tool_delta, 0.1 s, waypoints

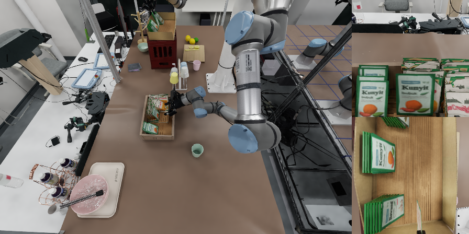R -185 519 1404, 34 94 -1, 94 -34 -3, 1. L -92 878 680, -79 61 1, 1 0 100, 88. Camera 1013, -1 82 57, 100 1 0

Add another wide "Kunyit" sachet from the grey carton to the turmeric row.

R500497509500500501499 L502501510499500501500
